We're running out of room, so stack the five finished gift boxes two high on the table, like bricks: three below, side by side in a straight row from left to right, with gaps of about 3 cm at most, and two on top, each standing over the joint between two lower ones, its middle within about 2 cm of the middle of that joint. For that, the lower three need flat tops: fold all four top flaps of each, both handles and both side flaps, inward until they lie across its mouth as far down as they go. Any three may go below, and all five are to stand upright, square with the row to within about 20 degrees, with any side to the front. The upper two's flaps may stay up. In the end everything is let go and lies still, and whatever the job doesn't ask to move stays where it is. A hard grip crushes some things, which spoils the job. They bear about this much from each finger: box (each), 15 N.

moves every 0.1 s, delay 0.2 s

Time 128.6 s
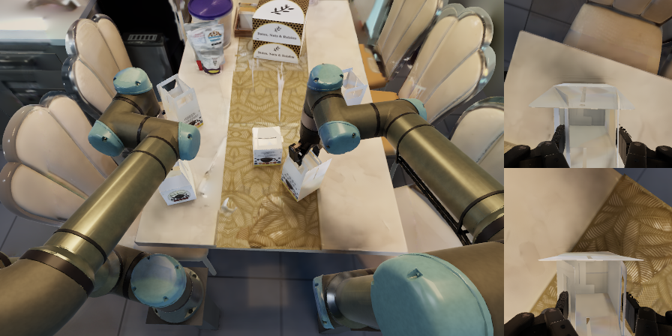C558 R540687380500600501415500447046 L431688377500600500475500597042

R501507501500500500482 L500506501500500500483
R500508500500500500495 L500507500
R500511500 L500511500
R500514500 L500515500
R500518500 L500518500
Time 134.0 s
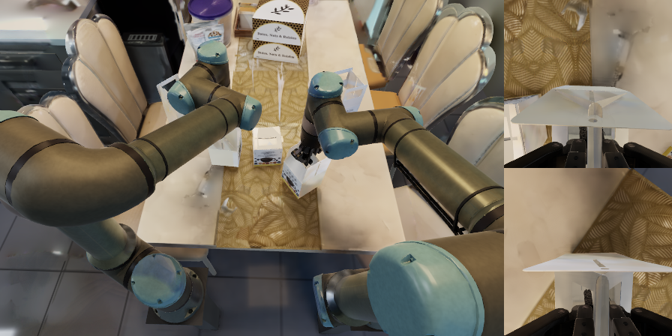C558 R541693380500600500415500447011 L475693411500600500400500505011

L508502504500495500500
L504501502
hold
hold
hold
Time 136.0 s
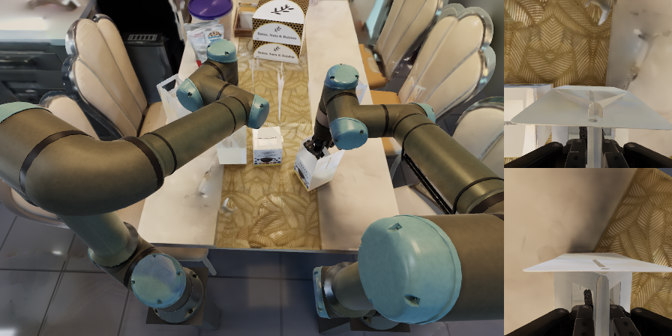C558 R551693389500600500409499459011 L479693413500600500400500496011

R477501563500527500500
R478504556500524499500
R484504538500516499500
R492502518500507500500
R498500504
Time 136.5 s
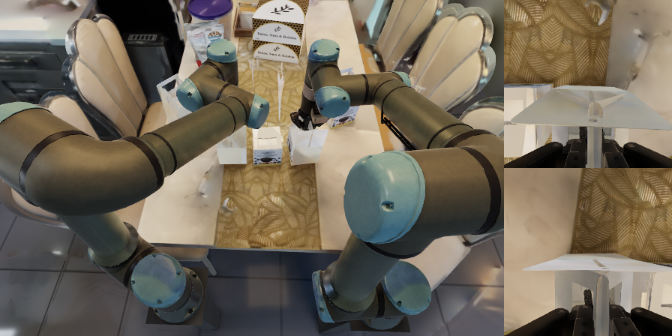C558 R543694414500600500400500494011 L479693413500600500400500496011

hold
hold
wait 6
R497505499 L503506500
R494510497 L506511499
R492514496 L508515499
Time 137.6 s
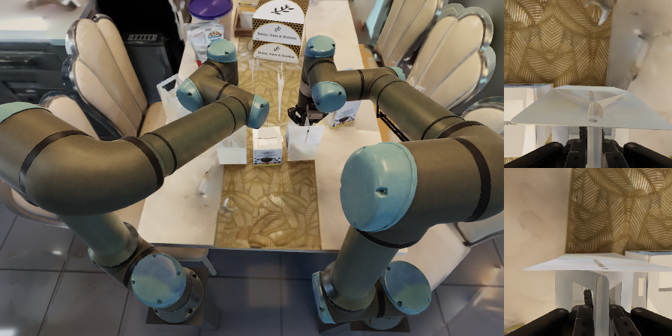C558 R542694415500600500400500496011 L479694413500600500400500496011

R492514495 L508515498
R495510497 L505510499
R497507498 L502507499
R499505500 L499504500
R499505500 L499505501
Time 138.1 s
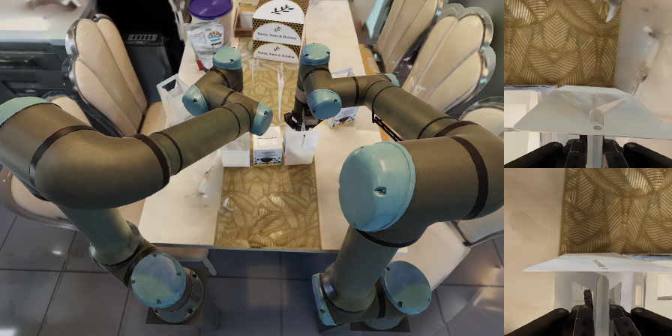C558 R539698413500600500400500496011 L482699412500600500400500496011

R499504500 L499504501
R500504500500500499510 L499503500500500500509
R500503500500500499510 L499502500500500500509
R500502500500500500510 L499501499500500500508
hold
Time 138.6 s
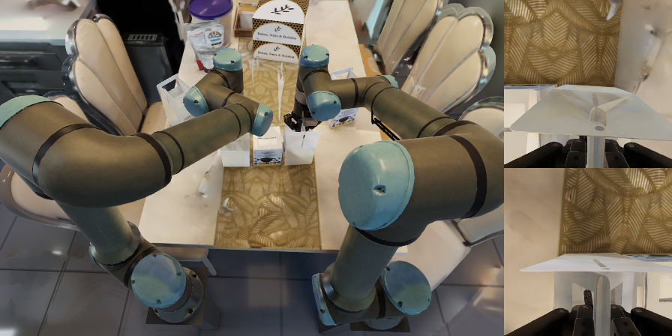C558 R539699413500600500400500495020 L482700413500600500400500496019

R499495500 L499494500
R500488501 L499488500
R500483500 L499482500
R500483500 L500482500
R500484500 L500483500
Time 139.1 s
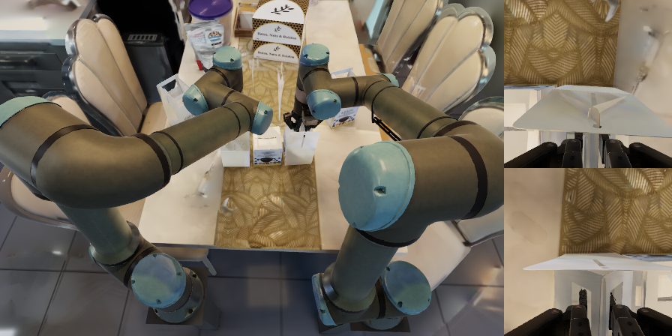C558 R539697413500600500400500496021 L482697413500600500400500496019

R500483501 L500483501
R500483501 L500482501
R500482501 L500482501
R500483500 L500482500
R500482500 L499482500
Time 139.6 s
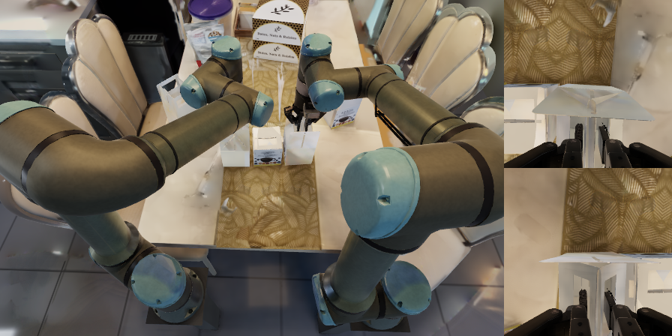C558 R539690413500600500400500496021 L482690413500600500400500496019

R500484500 L499483500
R494491500 L494491500
R488499499 L489499499
R484504499 L484504499
R486505500 L485504499
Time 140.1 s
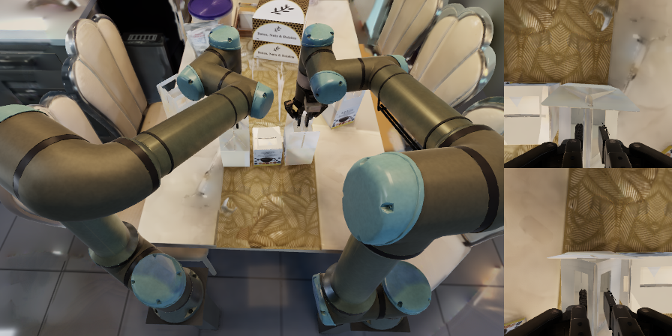C558 R537685413500600500400500495021 L480685413500600500400500496019

R487507500 L487507499
R488510500 L489510499
R488512499 L489512499
R490514499 L490513499
R491515499 L491514499
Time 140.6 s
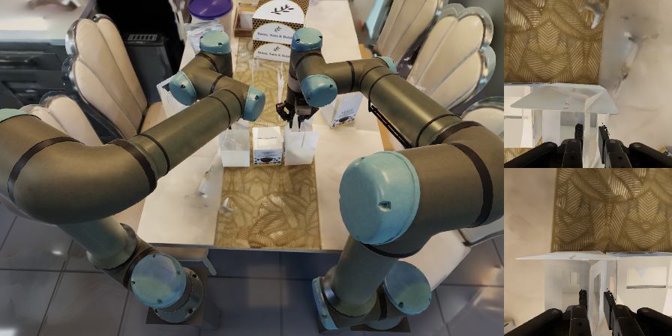C558 R532688413500600500400500496021 L474688413500600500400500496019

R493516500 L492516499
R493516499 L492515499
R493514499 L493514499
R496503499 L496502499
R498492500 L498492500
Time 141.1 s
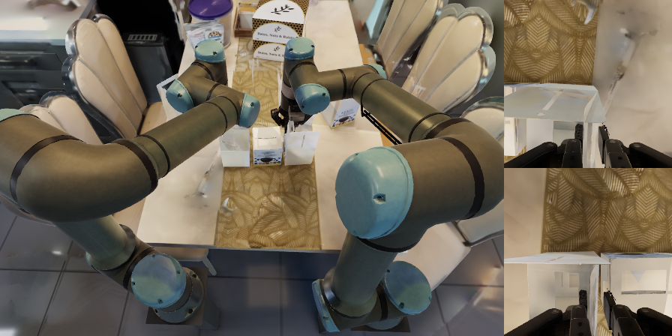C558 R528694413500600500400500495021 L471694412500600500400500496019

R501484500 L500484500
R500482501 L500482500
R501482500 L501482500
R500484501 L501484500
R505486501 L505487501
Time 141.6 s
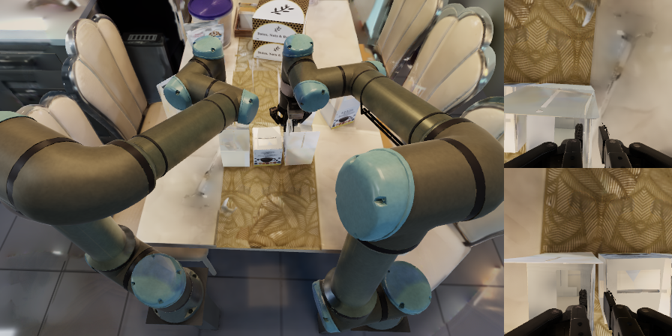C558 R528689413500600500400500496021 L470689412500600500400500496019

R509487501 L509488500
R512488501 L511489501
R513492501 L513492501
R515497502 L515496501
R517499502 L517500501
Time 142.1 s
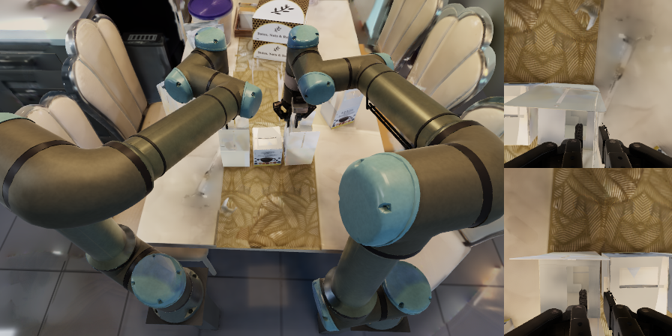C558 R531684413500600500400500496021 L474684413500600500400500496019

R517500502 L517501501
R516499501 L517500502
R514499501 L515500502
R513501501 L514502501
R514504501 L514504501
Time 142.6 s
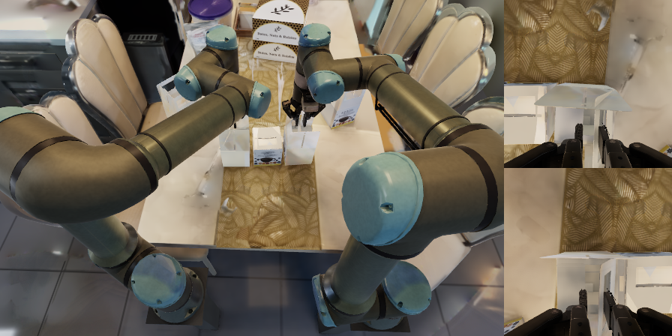C558 R538684413500600500400500496021 L481684413500600500400500496019

R516505501 L516505501
R515504502 L514505502
R513506502 L513508501
R511509501 L512510502
R511511500 L512512501
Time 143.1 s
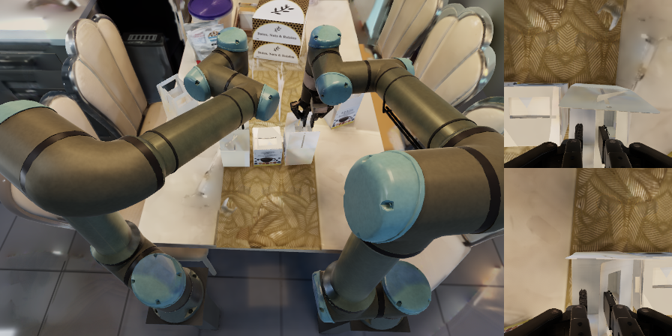C558 R545686414500600500400500496021 L487686413500600500400500496019

R510513501 L510513501
R509514501 L509515500
R508515501 L508515500
R508513500 L507514500
R506514501 L506514500
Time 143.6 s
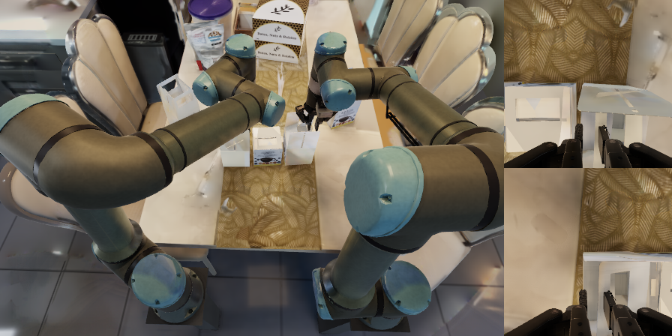C558 R549692414500600500400500496021 L492692413500600500400500496019

R504515501 L504516500
R503517500 L503517500
R500505501 L500506501
R497494503 L497495502
R494485505 L495487502
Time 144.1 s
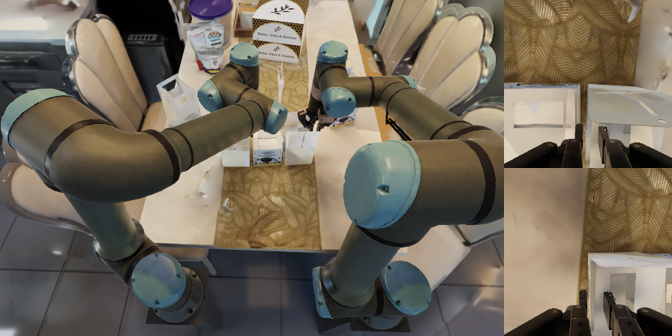C558 R551698414500600500400500496021 L493698413500600500400500496019

R494485505 L495485503
R494485505 L495486503
R494487504 L495487503
R494487504 L495487503
R494487504 L495485504
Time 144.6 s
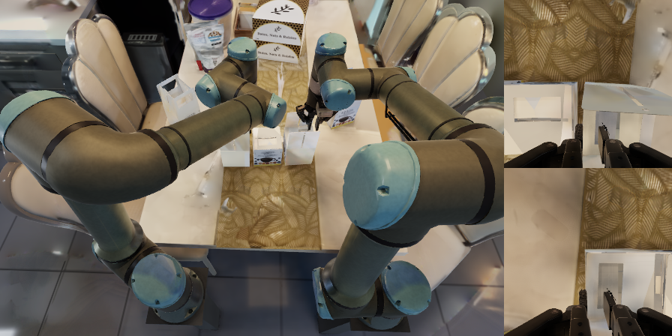C558 R548691416500600500400500495021 L491692415500600500400500496019

R494486505 L494483504
R494486504 L494483504
R494486504 L494484503
R495486504 L494484504
R495487504 L494484504
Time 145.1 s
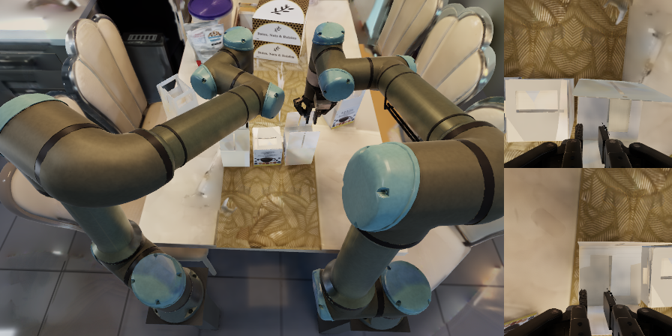C558 R546685418500600500400500495021 L489686416500600500400500496019

R495487504 L494484504
R494486505 L494484504
R494486505 L494483503
R494486505 L494483504
R494486504 L494484503
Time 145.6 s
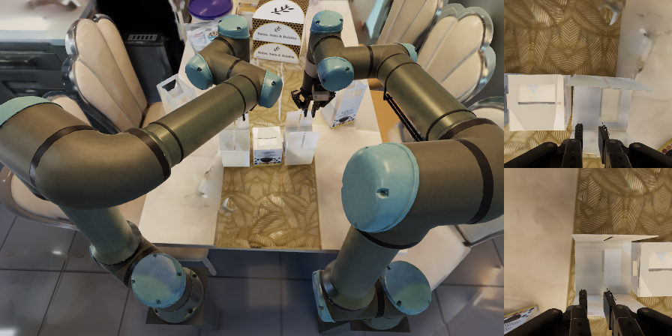C558 R544678420500600500400500495021 L487679418500600500400500496019

R496491503 L496490503
R498497501 L498495501
hold
hold
hold
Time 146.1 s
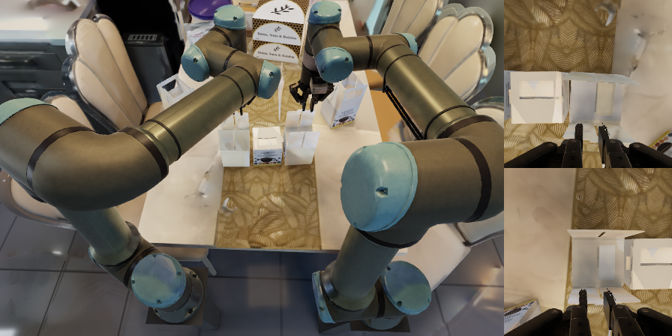C558 R542675422500600500400500496021 L485675420500600500400500496019

R497501505 L498499505
R495500510 L495499511500502500500
R493499515 L494499515
R493499514 L493501515500503500500
R492500514 L494501515
R492500514 L493501516500503500500
R495499511 L496501512
R498505508 L497506509
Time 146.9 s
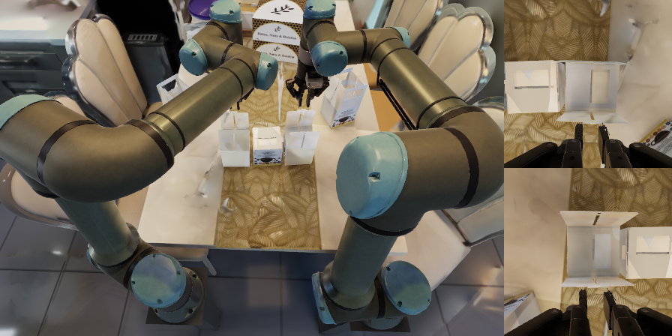C558 R539675428500600500400500496021 L482675426500600501400500499019

R499510507 L499512507
R499515509 L500515509
R499515509 L500516508
R500512507 L500514507
R500511499 L500513499
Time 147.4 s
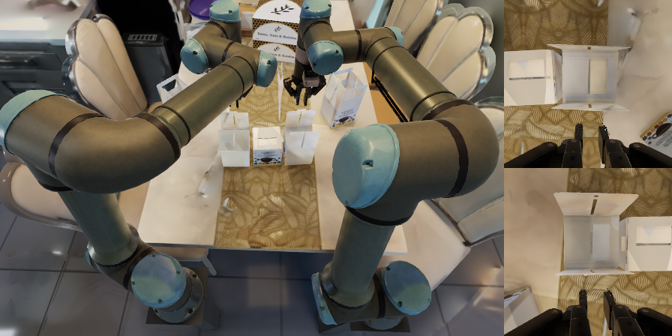C558 R539679432500600500400500496021 L482678430500600501400500501019

R501510492 L500512492
R501511487 L500513486
R501509487 L501510487
R501509487 L502510486
R501508488 L502509487
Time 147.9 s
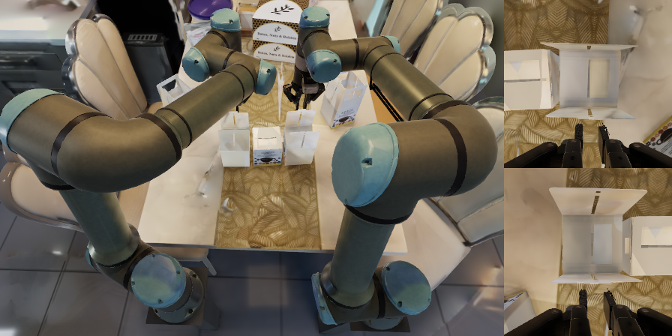C558 R539684429500600500400500496021 L481684427500600500400500501019

R501508488 L501510487
R501508487 L501510488
R501508487 L501511487
R501508487 L501511486
R501509487 L501511486
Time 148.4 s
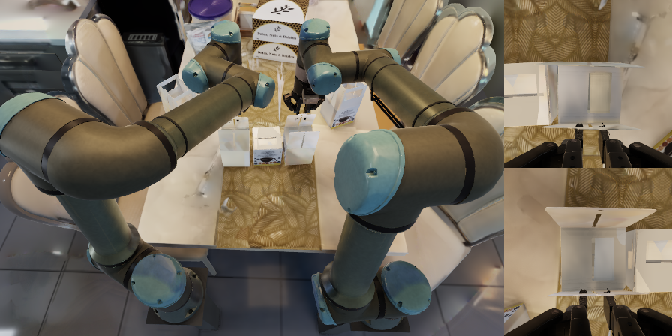C558 R539689423500600500400500496021 L482688422500600500400500501019

R500508488 L501509487
R500508488 L501509488
R500508488 L501510487
R501509486 L501511486
R501509487 L501511486
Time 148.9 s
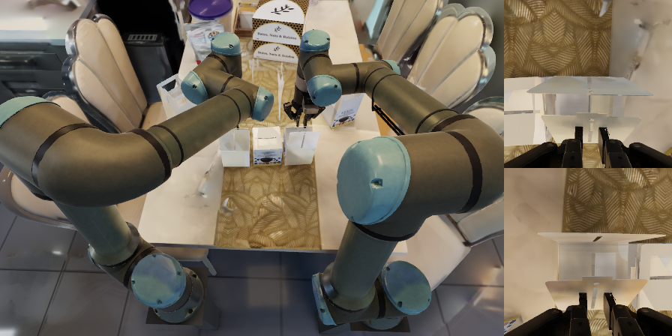C558 R539693418500600500400500496021 L481693416500600500400500501019

R501509487 L501510487
R501509487 L501510487
R501508488 L501509487
R501498492 L501500491
R500489496 L501491495
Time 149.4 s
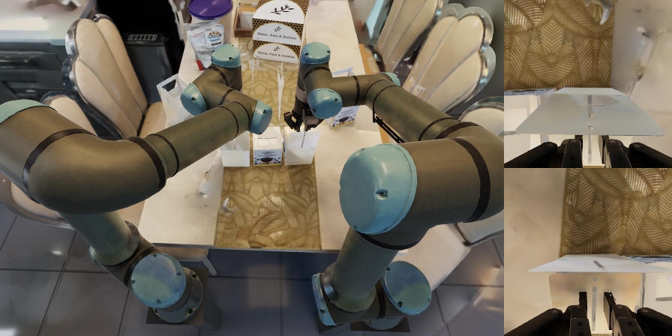C558 R540698412500600500400500496021 L481697410500600500400500501019

R500482498 L501484498
R500482499 L501483498
R500481499 L501483498
R500481498 L500483498
R500481498 L500483498
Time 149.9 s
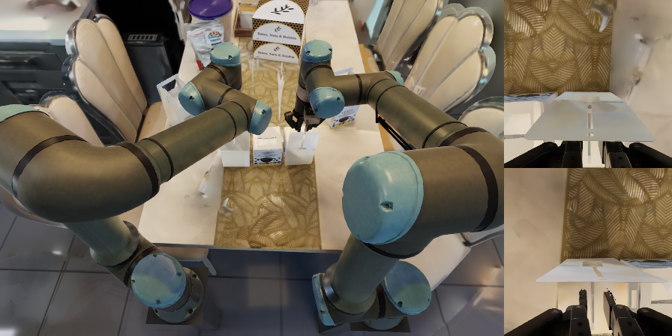C558 R540692410500600500400500496021 L482692409500600500400500501019

R500485499 L501486499
R500485499 L501486499
R500484499 L501486498
R500481498 L500483498
R500481498 L501483498
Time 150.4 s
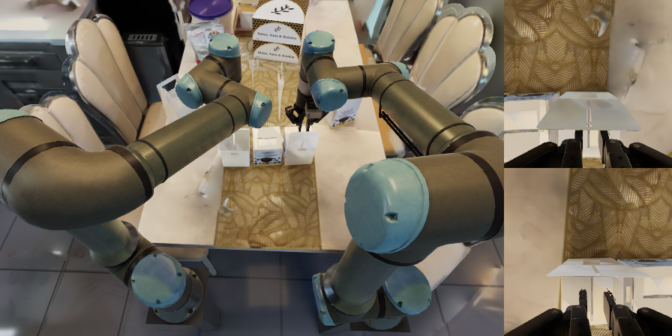C558 R540685409500600500400500496021 L481685408500600500400500501019

R500482498 L501483498
R500482499 L501483498
R500482499 L500483498
R500484499 L500486499
R500490493 L501491493
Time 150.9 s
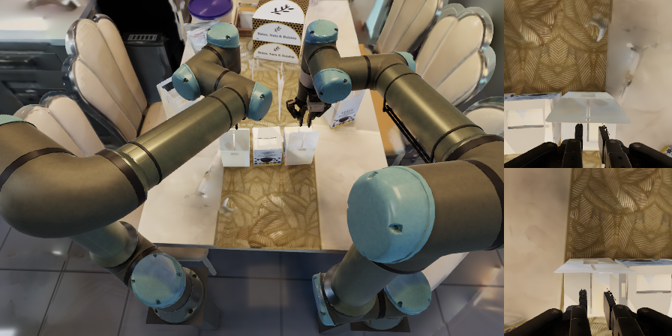C558 R540678409500600500400500496021 L481677407500600500400500501019

R501495487 L501497488
R501497483 L501499483
R501497483 L501500483
R501498483 L501499482
R501498483 L501499483
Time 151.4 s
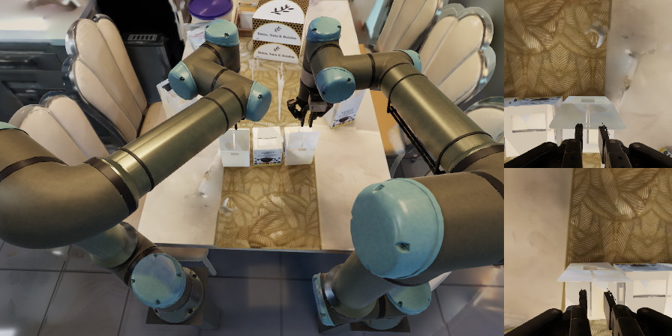C558 R540675404500600500400500496021 L481675402500600500400500501019

R501504487 L500505486
R501509490 L501511490
R501514492 L501515492
R501513491 L501515492
R500512492 L500513492
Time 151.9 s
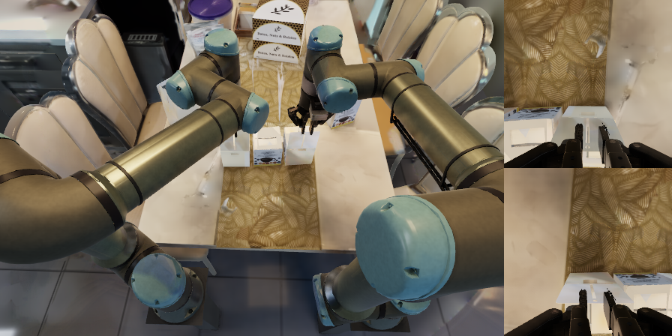C558 R540678398500600500400500496021 L482678397500600500400500501019

R500510500 L500512499
R499510507 L500511507
R499511512 L500512512
R499511513 L500512512
R499511513 L500512512
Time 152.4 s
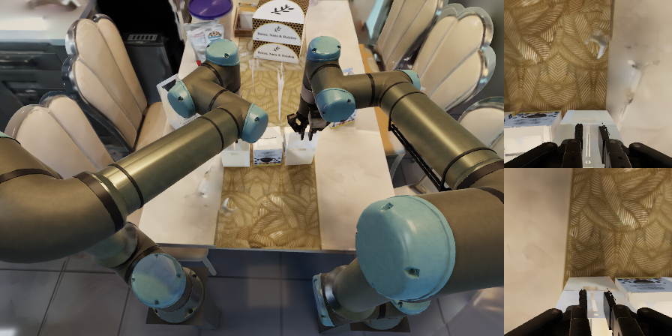C558 R540683398500600500400500496021 L481683397500600500400500501019

R499511513 L500512512
R500511512 L500512513
R500510513 L500512512
R500511513 L499513513
R499511513 L499513512
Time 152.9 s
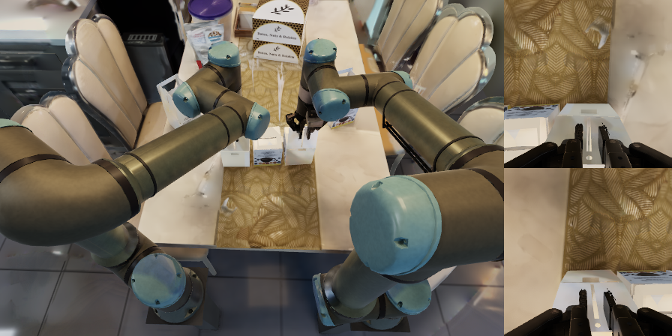C558 R540688404500600500400500496021 L482688402500600500400500501019

R499511513 L500512512
R499510513 L500512512
R499511513 L500512512
R500511513 L499513513
R500511513 L500512512
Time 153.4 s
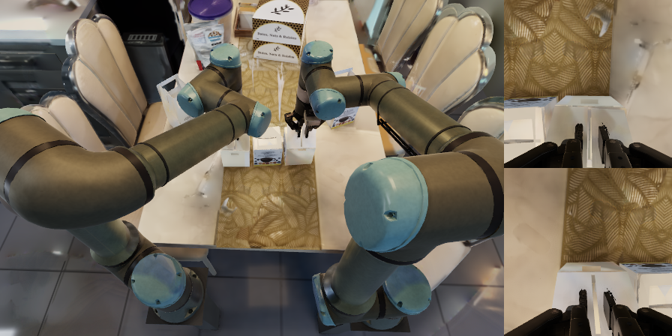C558 R539693409500600500400500496021 L482693408500600500400500501019

R500511513 L500512512
R499511512 L500512512
R499513509 L500514509
R500514506 L500516506
R500514504 L500515503
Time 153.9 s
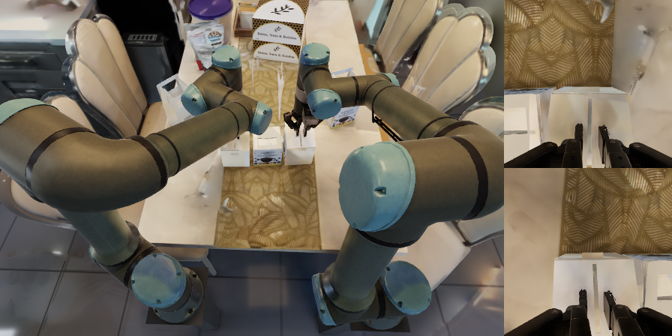C558 R539699414500600500400500496021 L482698413500600501400500501019

R500503502500501500540 L499504501499500500540
R500493501500501500540 L500492500499500500540
R501486500500501500540 L500484499499500500540
R500485500500500500540 L501483500500500500540
R500487500500500500540 L500485500500500500539
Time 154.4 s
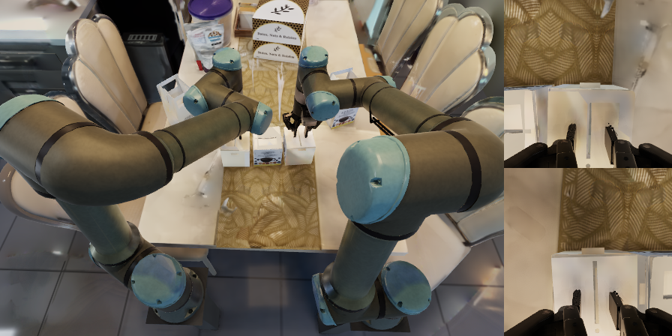C558 R539700415500600500400500496046 L482699414500600500400500501048

R500487501500500500530 L501485500501500500527
R500487501500500500518 L500484500500500500514
R500487501500500500506 L500483500
R500487500 L500483500
R500487500 L501483500
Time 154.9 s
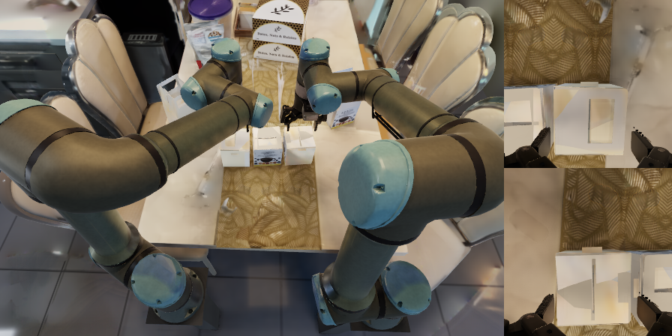C558 R539695415500600499400500496088 L481692414500600500400500501087

R500488500 L501485500
R500487500 L501487500
R500484500 L500488500
R500481501 L501487500
R500481501 L501487500
